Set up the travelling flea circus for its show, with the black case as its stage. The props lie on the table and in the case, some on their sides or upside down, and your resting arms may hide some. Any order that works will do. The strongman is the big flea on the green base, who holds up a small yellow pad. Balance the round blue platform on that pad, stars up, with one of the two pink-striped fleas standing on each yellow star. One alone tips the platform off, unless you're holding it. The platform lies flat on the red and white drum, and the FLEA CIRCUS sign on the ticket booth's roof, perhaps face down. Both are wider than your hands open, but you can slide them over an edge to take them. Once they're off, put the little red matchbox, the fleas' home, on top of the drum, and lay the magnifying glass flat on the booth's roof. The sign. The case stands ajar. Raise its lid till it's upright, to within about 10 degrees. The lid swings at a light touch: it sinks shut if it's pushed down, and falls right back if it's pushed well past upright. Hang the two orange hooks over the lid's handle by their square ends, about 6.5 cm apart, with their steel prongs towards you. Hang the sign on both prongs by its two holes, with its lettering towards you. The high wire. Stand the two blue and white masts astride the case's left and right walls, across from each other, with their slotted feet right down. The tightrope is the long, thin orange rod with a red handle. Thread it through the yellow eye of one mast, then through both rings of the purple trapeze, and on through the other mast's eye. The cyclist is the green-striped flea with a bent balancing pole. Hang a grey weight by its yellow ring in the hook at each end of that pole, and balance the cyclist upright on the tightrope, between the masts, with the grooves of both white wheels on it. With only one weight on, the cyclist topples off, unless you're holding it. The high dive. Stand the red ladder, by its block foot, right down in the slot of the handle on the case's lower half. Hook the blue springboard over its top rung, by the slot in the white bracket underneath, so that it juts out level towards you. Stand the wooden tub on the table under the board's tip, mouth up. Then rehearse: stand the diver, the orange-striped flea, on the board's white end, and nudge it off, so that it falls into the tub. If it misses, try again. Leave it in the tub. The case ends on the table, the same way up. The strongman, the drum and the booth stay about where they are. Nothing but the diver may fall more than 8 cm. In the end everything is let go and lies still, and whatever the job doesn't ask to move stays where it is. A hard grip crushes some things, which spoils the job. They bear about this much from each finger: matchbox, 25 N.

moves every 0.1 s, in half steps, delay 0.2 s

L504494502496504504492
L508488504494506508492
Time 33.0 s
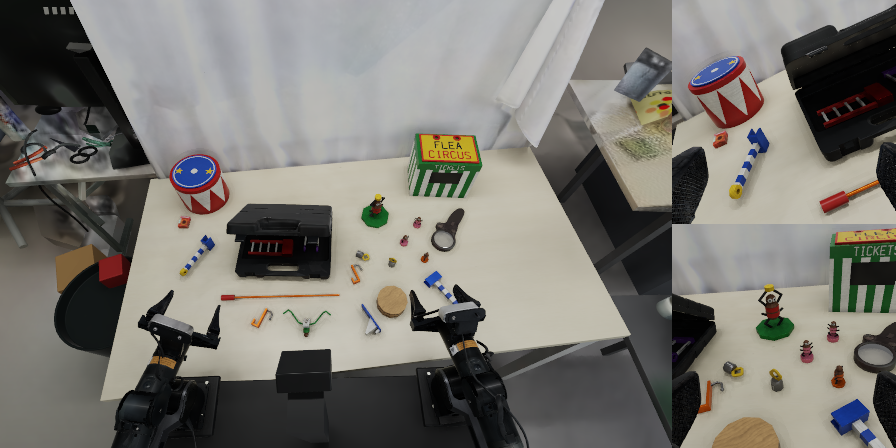C558 R556693327481527594598510517100 L421692320510526596592534481100

L513474511485512517474
L519464519481518525478
L527458527476522533467
L528458536476524535476
L532464544476526537474
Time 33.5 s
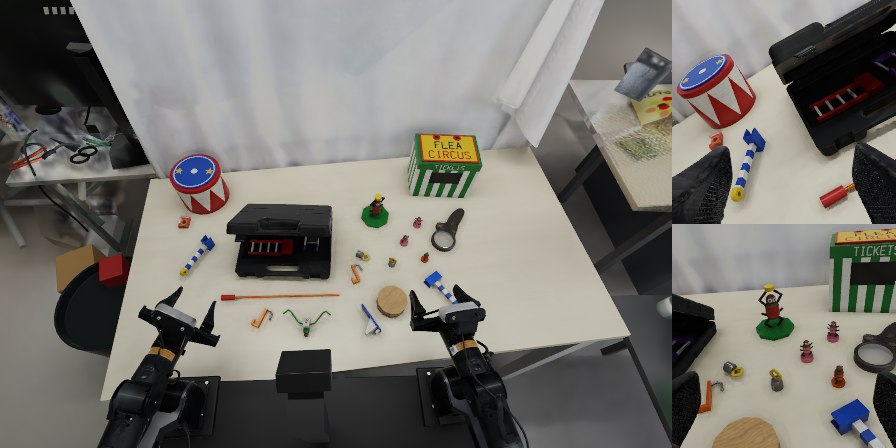C558 R556693327481527594598510517100 L423689321514536592587541472065

L533468548476526537485
L537474554478526539492
L543476558480528537500
L547484563482526537500
L550490567482526539500
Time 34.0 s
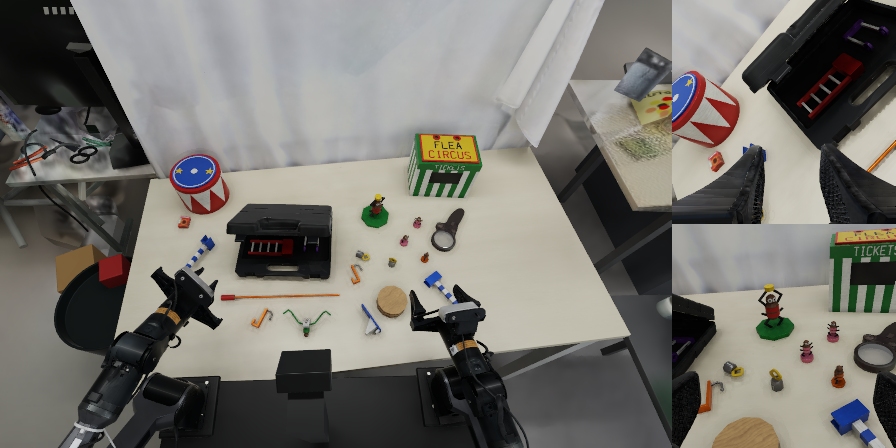C558 R556693327481527594598510517100 L430682331517555582567554449033

L554498567484526539500
L554504567484524537500
L539506548489516527500
L542512544491516528500
L549516549490518530500
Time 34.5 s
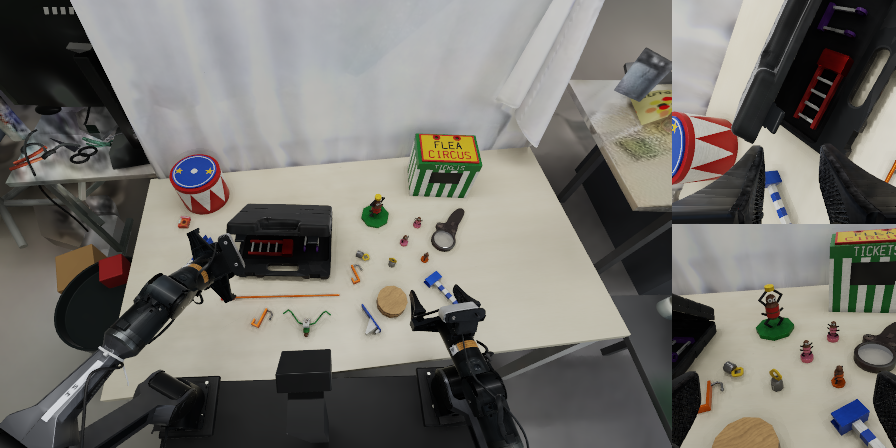C558 R556693327481527594598510517100 L440681344515569570541560432033

L546512545493516526500
L550518545493516526500
L550522543493518528500
L550524541495518526500
L535516528497512518500
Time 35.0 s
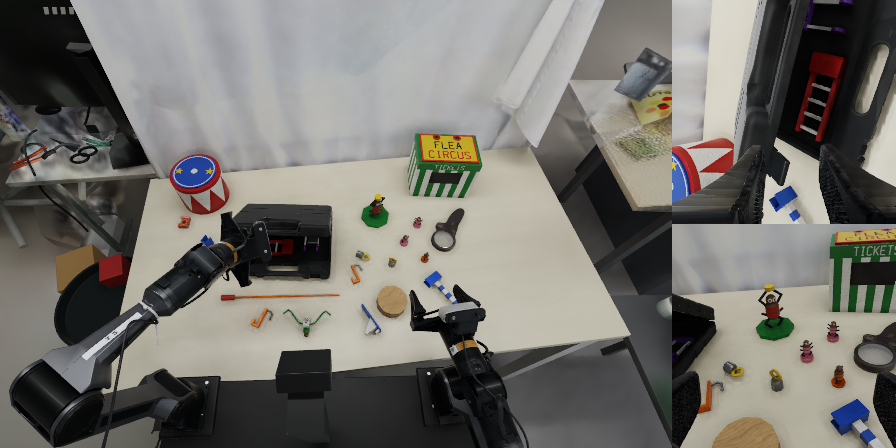C558 R556693327481527594598510517100 L450685353509576564521561424033

L529514522497510516500
L527512519497508514500
L525512519497508514500
L521512517499506512500
L517510513499506510500
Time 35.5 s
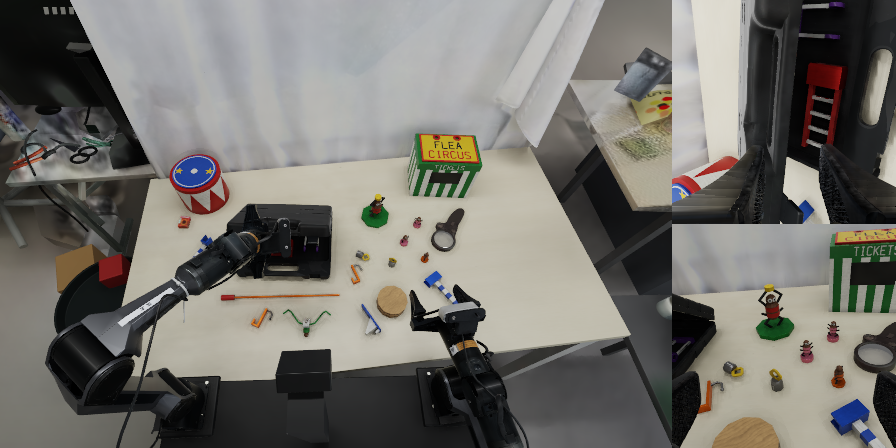C558 R556693327481527594598510517100 L457689359505579561507560421033

L517508511500506508500
L515506511498504508500
L512504509500504506500
L512504507500504506500
L512506507500504506500
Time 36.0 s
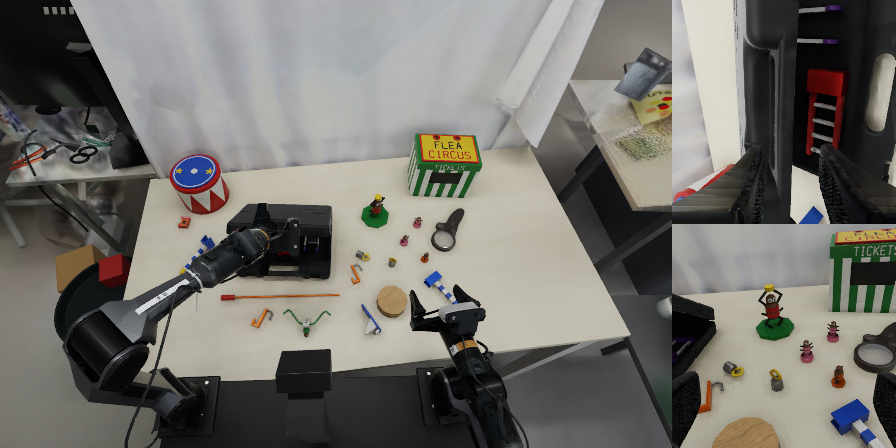C558 R556693327481527594598510517100 L460691361503580560501560420033

L510504507500504506500
L506502504
L504500502
L504498502
hold
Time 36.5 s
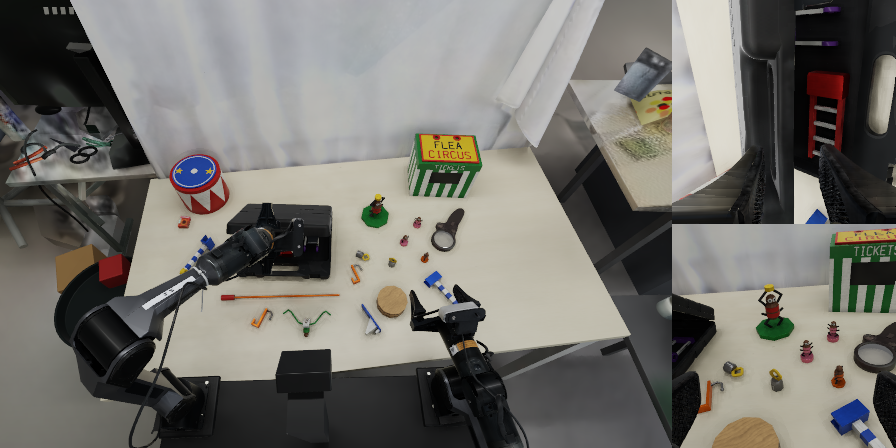C558 R556693327481527594598510517100 L461692362502581559498559419033

hold
hold
hold
hold
hold
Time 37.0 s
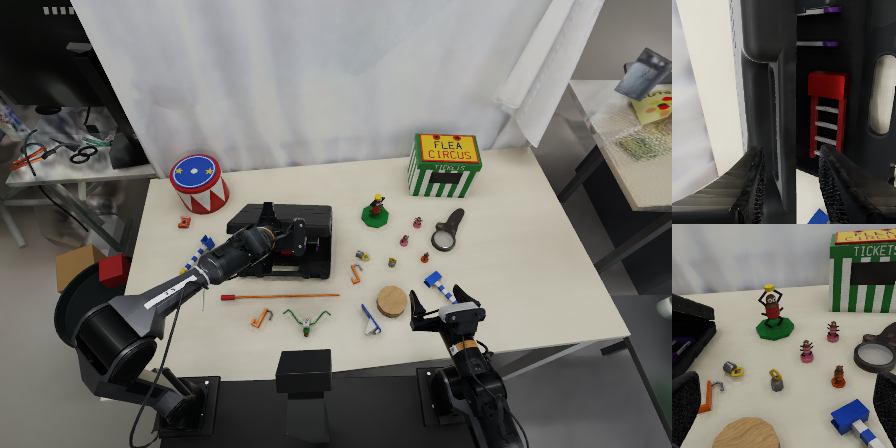C558 R556693327481527594598510517100 L462692363502581559497559419033

L500506506
L497512512
L499522520
L503524526
L501524526
L499514520
L499510518
L499510516
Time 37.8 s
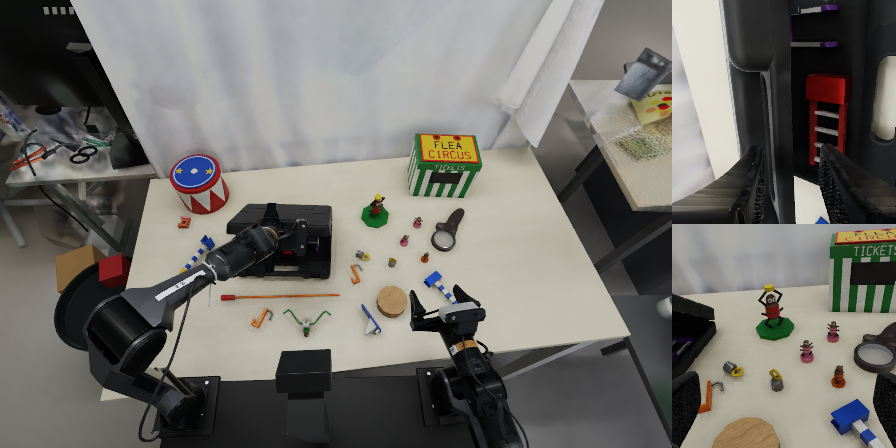C558 R556693327481527594598510517100 L462697365501581558495558419033

L499512516502496496500
L499512516502496496500
L497508516502496496500
L497508514
L499508514
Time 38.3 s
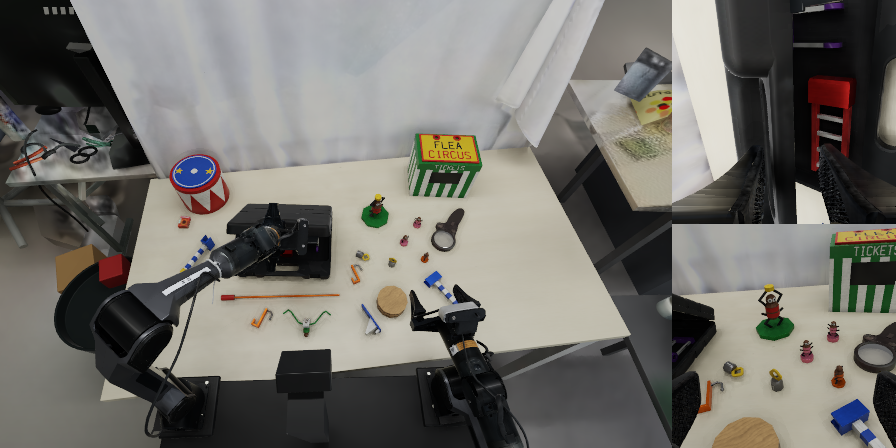C558 R556693327481527594598510517100 L462700367501581559495559419033

L499504512
L497500510
L498498508502498496495
L498498508502498496495
L500498506502498496495
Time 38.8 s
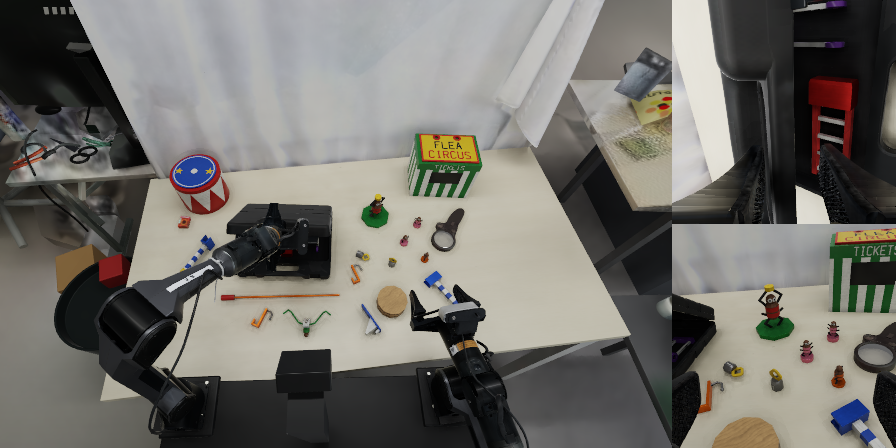C558 R556693327481527594598510517100 L462701368500581559495558419031

L500498506502498496495
L498498504500498496495
L498500502500498498495
L500500500500500498495
L502500498500500498495
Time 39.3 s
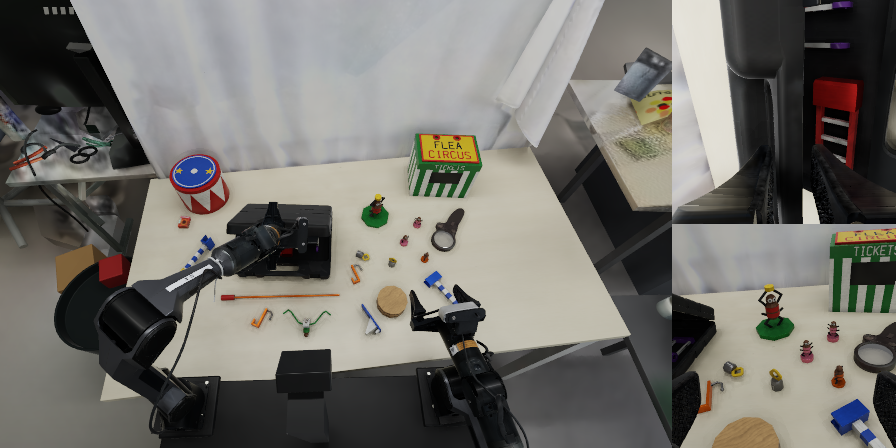C558 R556693327481527594598510517100 L462701369501580559497559420022

L502500500500500498495
L498500498500500500495
L498502498498500500495
L498502498498500500495
L498502498500500500495
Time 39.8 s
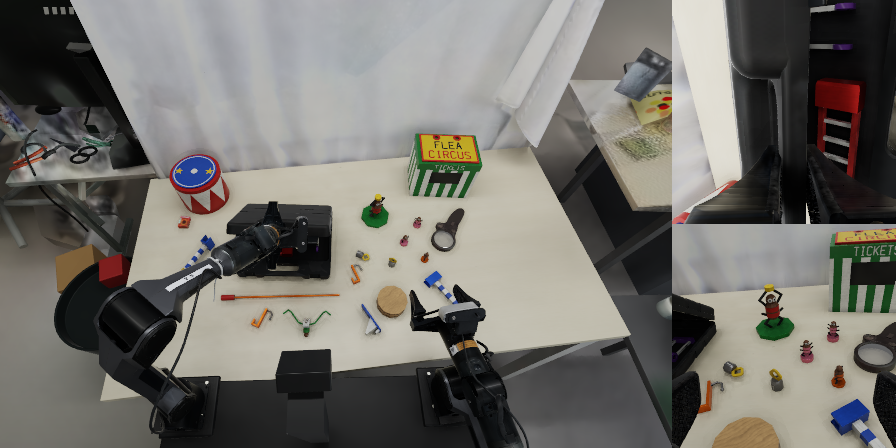C558 R556693327481527594598510517100 L462701370502580560497560420014

L498500498500500500495
L498500498500500500508
hold
hold
hold
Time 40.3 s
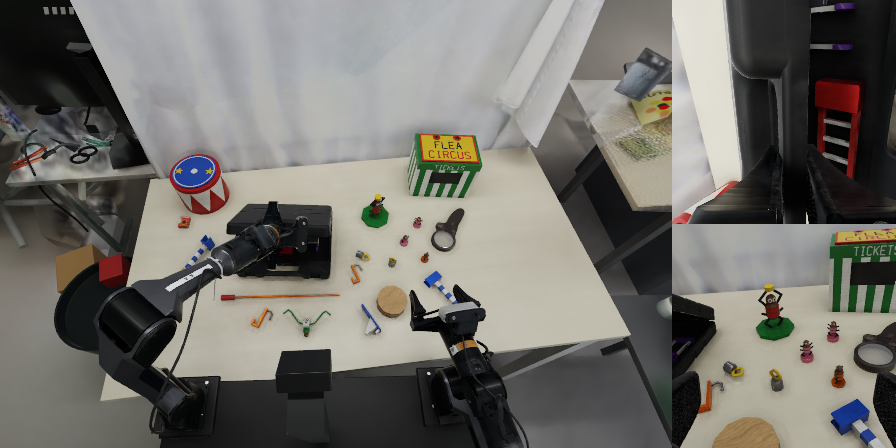C558 R556693327481527594598510517100 L462701370502580560497560420013

L498496502500500502500
L496492504498502504500
L495480514500502506514
L495468524
L498456538504500504500
L500454546506500502495
L501450556508502502495
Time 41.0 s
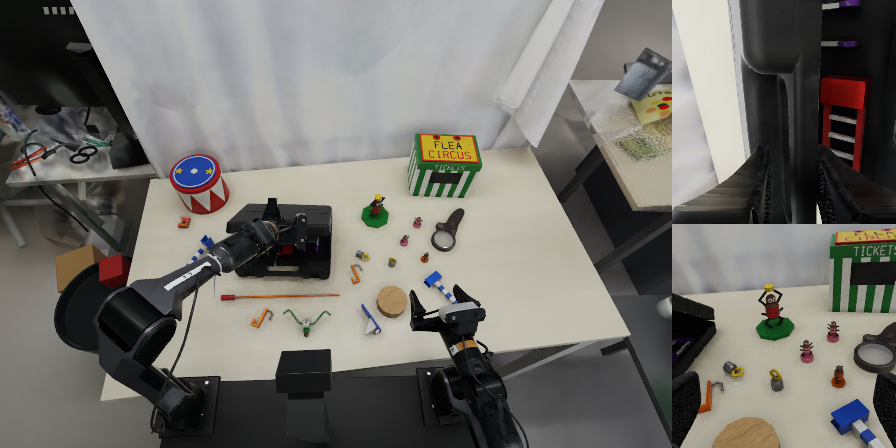C558 R556693327481527594598510517100 L462698371501581559496559419025

L503450560510502501500
L503454562510502501500
L505458564510500501500
L504464566508500500500
L504468568508500500500
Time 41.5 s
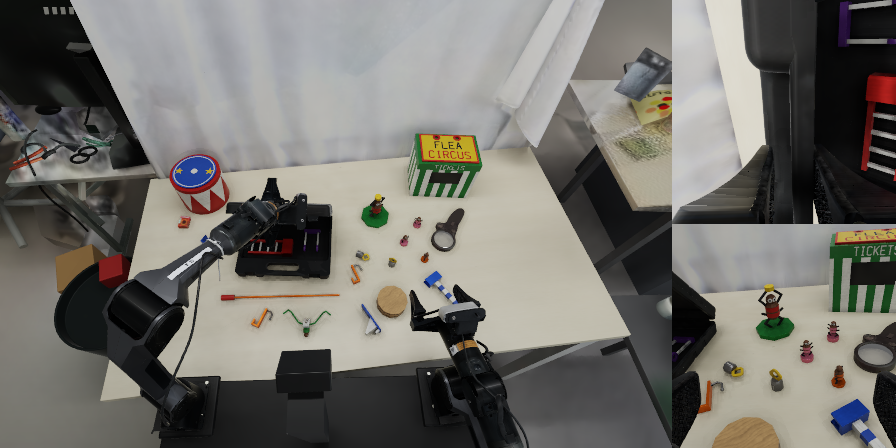C558 R556693327481527594598510517100 L462690381501578562496562422022

L504474568508502500500
L504478568508502500500
L502480568508502500500
L502482568508500500500
L503486564508500500500
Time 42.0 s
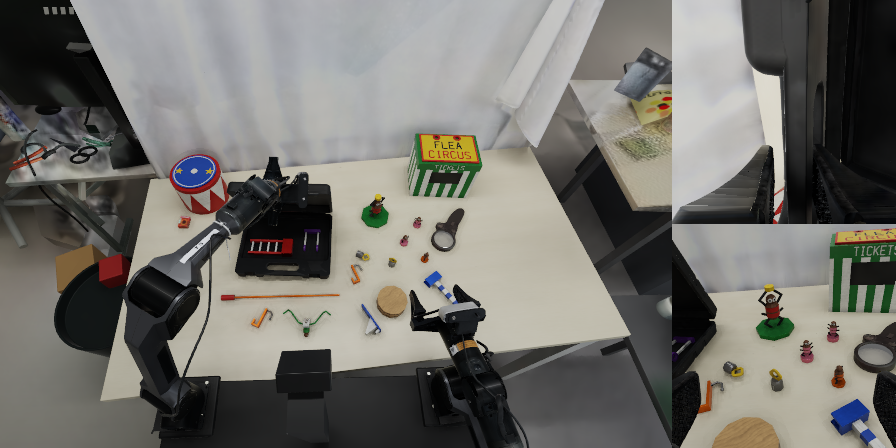C558 R556693327481527594598510517100 L463685395502575566496566425022

L503490556506500500500
L502492538
L500494532504500500500
L500494530
L500494530
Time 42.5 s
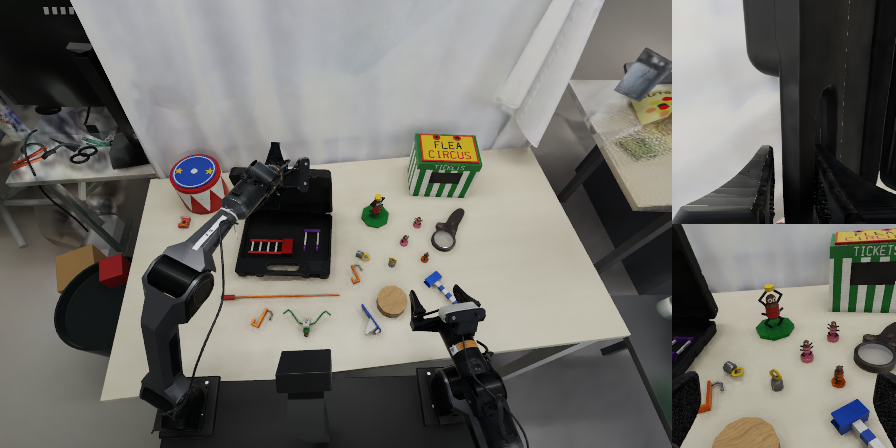C558 R556693327481527594598510517100 L463684406502572569496569428022

L500494528504500500500
L501494524
L501494522
L503494522504500500500
L501494520
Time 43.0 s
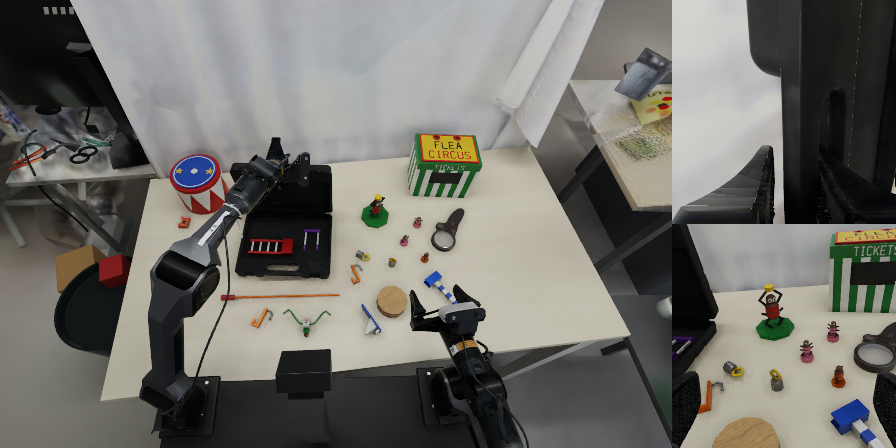C558 R556693327481527594598510517100 L463684410502572570497570429022

L501492518504498498500
L501492514
L501492510
L502494506
L502494504
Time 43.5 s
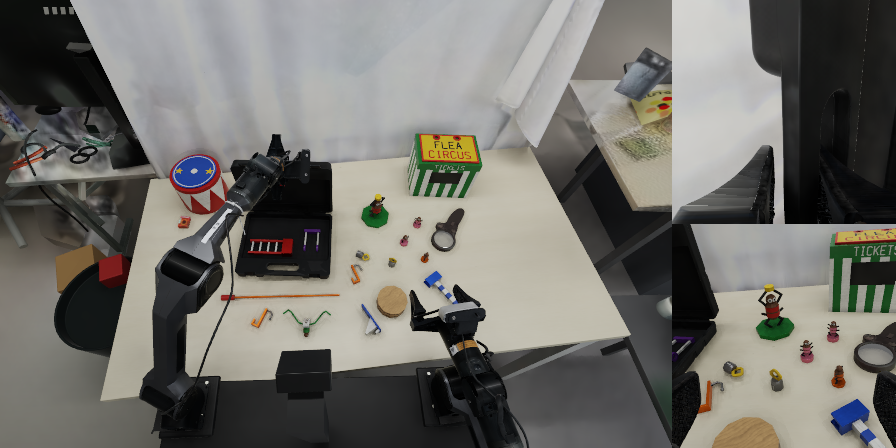C558 R556693327481527594598510517100 L463684413502571571497571430022

L502494504
L502494504
L502494504
L502494502
L502494502
L502496500
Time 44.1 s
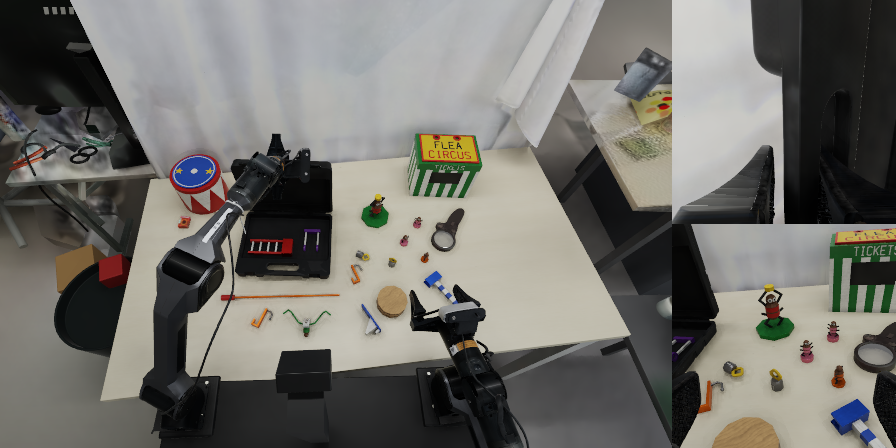C558 R556693327481527594598510517100 L463684414502570571497571430022

L502496500502500500505
L502496500502500500505
L502496500
hold
hold
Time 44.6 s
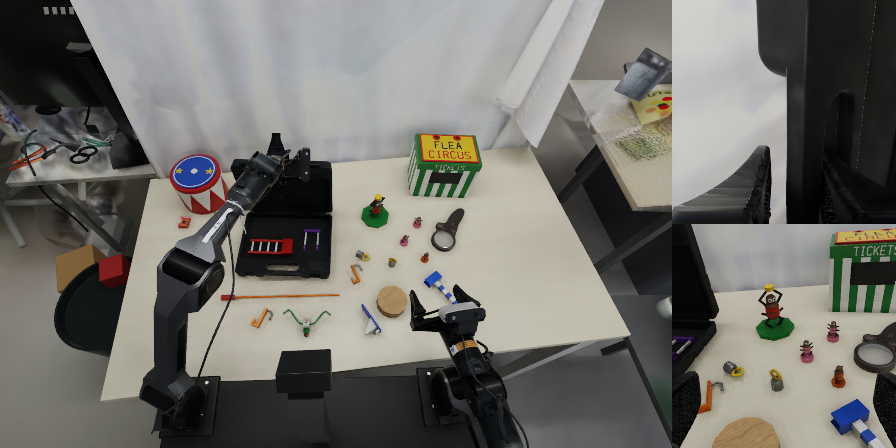C558 R556693327481527594598510517100 L463684414502570571499571430025

hold
L500492492500502502505
L503486484500502500505
L498476466
L495470450498500498500
L485484435499496490511
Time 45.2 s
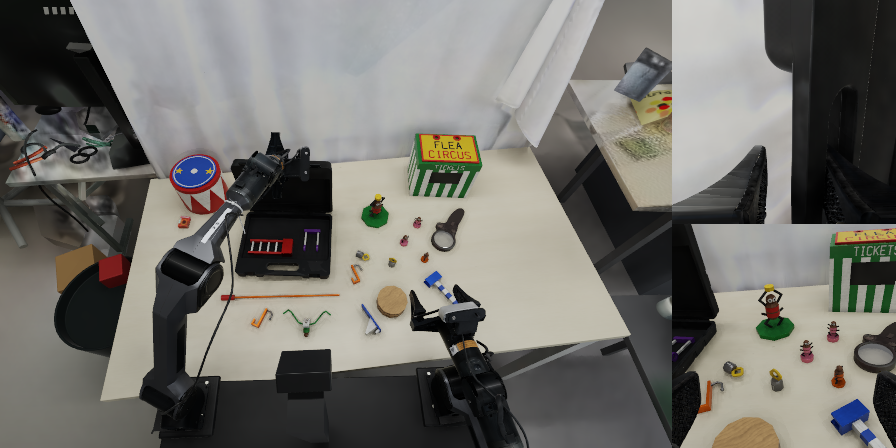C558 R556693327481527594598510517100 L463682413502570572498572430030

L474504426497492482511
L473516436497492482506
L469528440495490480514
L463534440495488476514
L457540434494488472506
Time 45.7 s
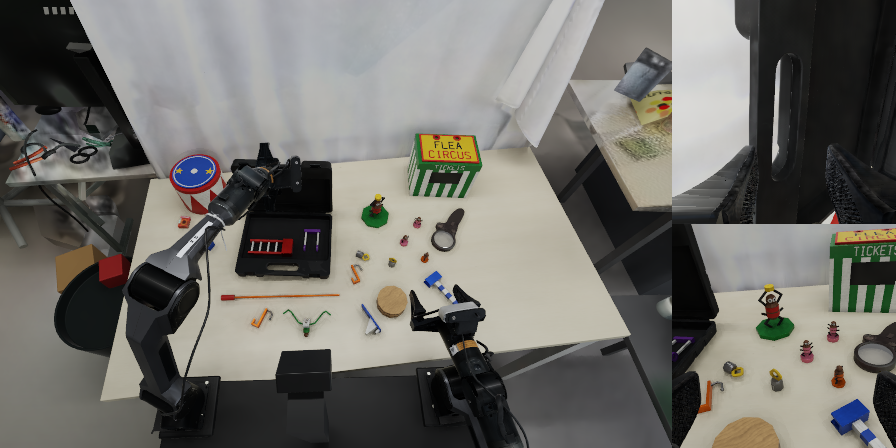C558 R556693327481527594598510517100 L459680400505570571506571430044

L469530450495490478500
L469528450495490478512
L467532444495488474512
L459540434496486472506
L469532450495488478500
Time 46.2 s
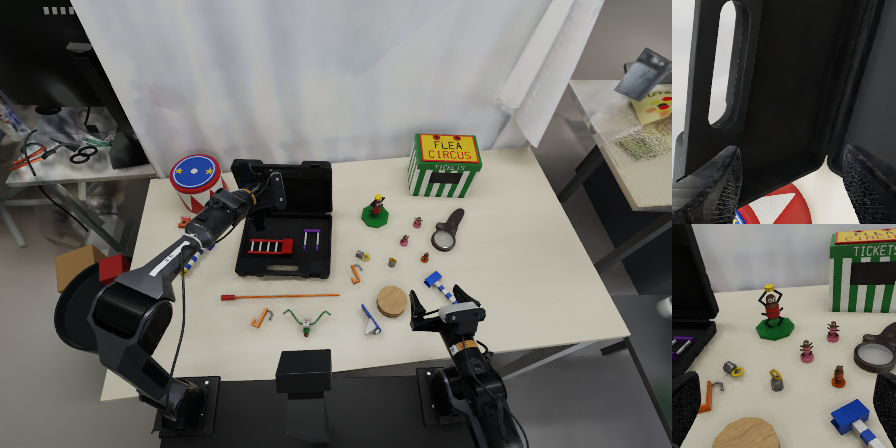C558 R556693327481527594598510517100 L452685388511570570521567429062

L471530448495490476505
L471532440496492472500
L466538430496492470500
L477528451497494478500
L472526458497490484500
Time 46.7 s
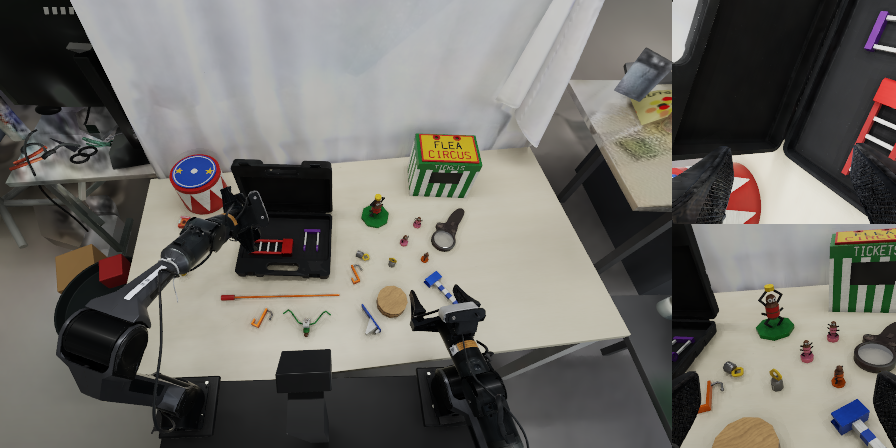C558 R556693327481527594598510517100 L445691376519570569538560429070

L466524462495488488500
L462528462495488490500
L468528464495490490500
L474524471494490492500
L477520475496492494500
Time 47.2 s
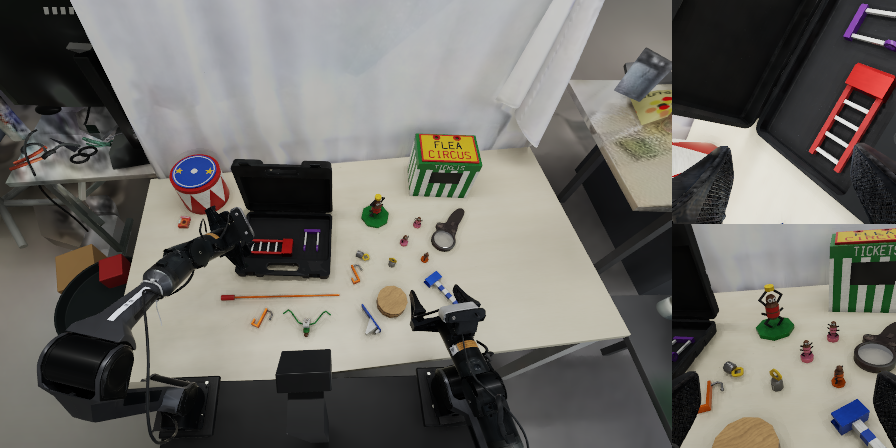C558 R556693327481527594598510517100 L440696367522569569548554431070

L481516479496492496500
L487514485496496496500
L491514485496496494500
L493512482498498492500
L495514478499500490500
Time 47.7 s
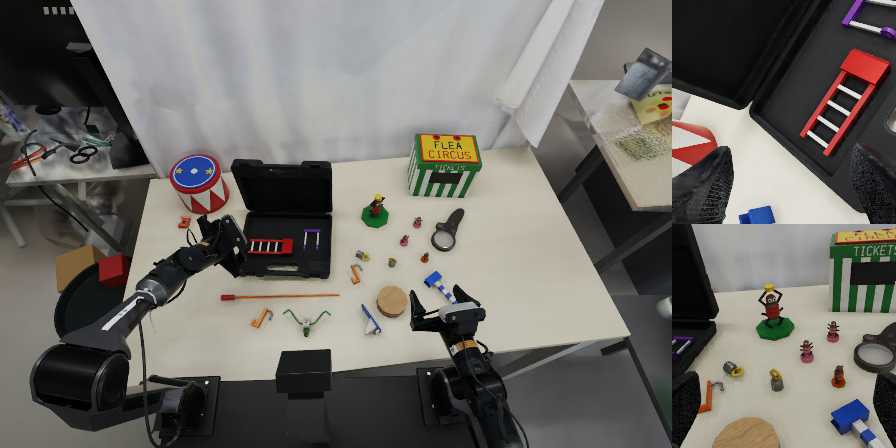C558 R556693327481527594598510517100 L436698364521569570554551433070

L495514478499500490500
L499512480496500492500
L503512484496500492500
L505510488496502494500
L505510490496502496500
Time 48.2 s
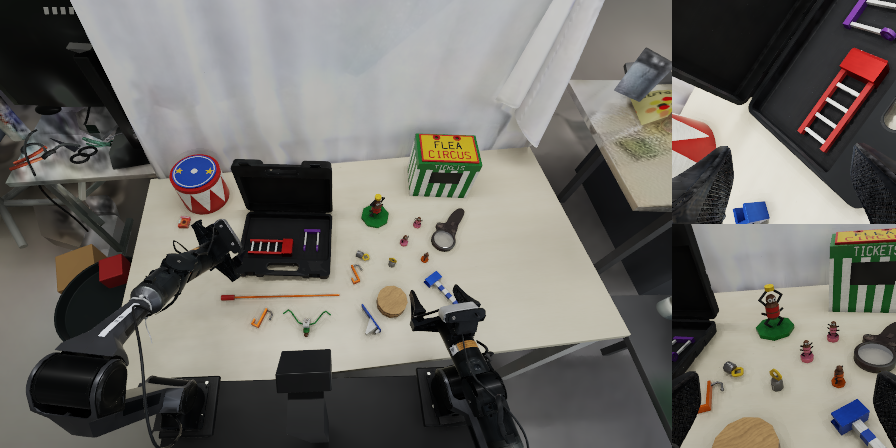C558 R556693327481527594598510517100 L434698362523566571557550435070

L505510490494502496500
L507510488494502496500
L505508490
L502506494
hold
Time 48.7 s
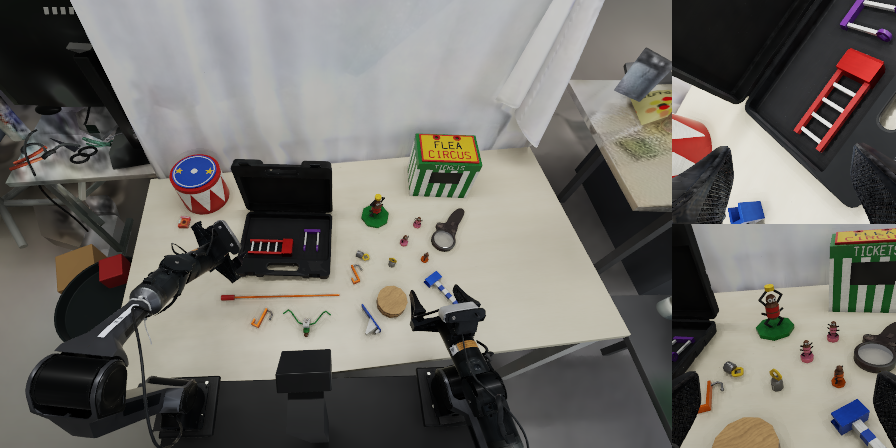C558 R556693327481527594598510517100 L434699361524567570558549434070

hold
hold
L504504504496504504500
L508510508492508506500
L517520519483518511500
L526528529475524513500
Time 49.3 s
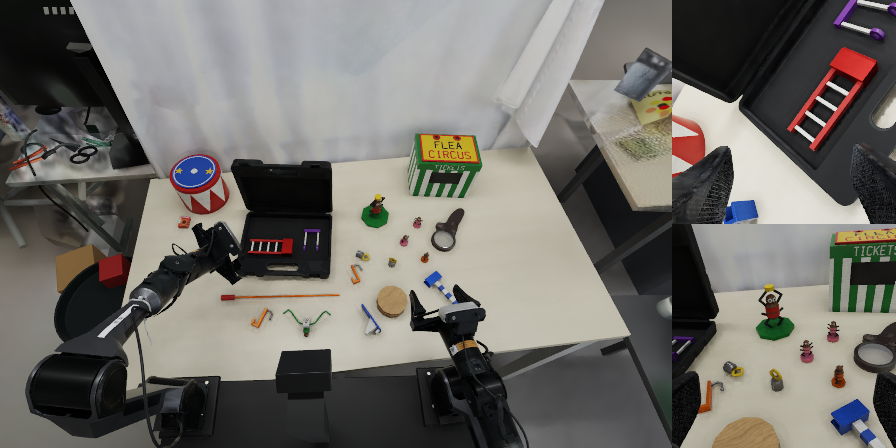C558 R556693327481527594598510517100 L435700360525568569557547433070

L530536534469528516495
L530540534467530518495
L532542534465532518495
L532542534465532518500
L534542534465532520500
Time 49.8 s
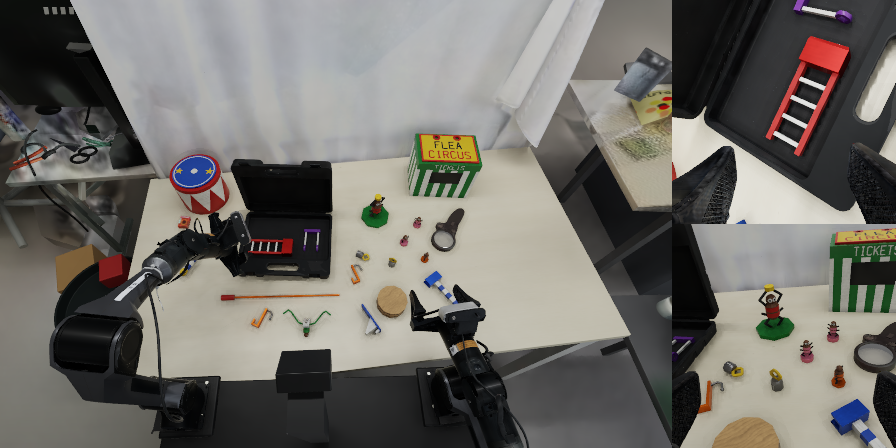C558 R556693327481527594598510517100 L439706365529582550539537416065

L534542532467532520500
L530540530469532518500
L527536525471528516500
L523528519475524513500
L521524515479518511500
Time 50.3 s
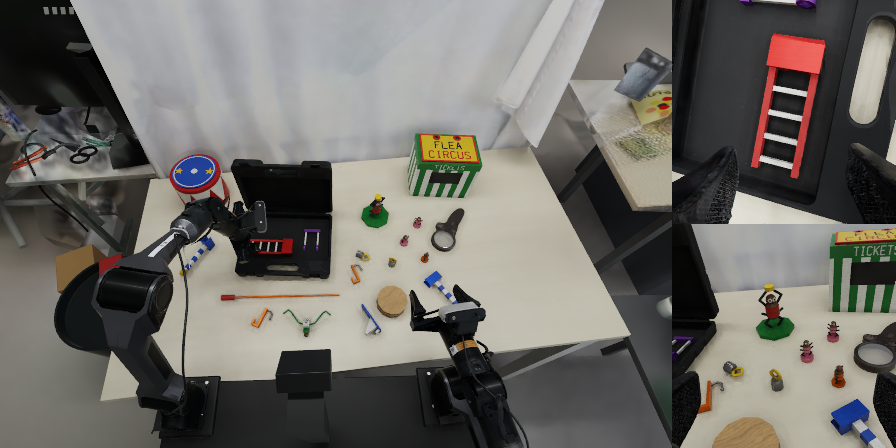C558 R556693327481527594598510517100 L445714372526594522516519403064

L519520513483516509500
L517518513488514507500
L515516511490512507500
L515516511490512507500
L514512509492510506500
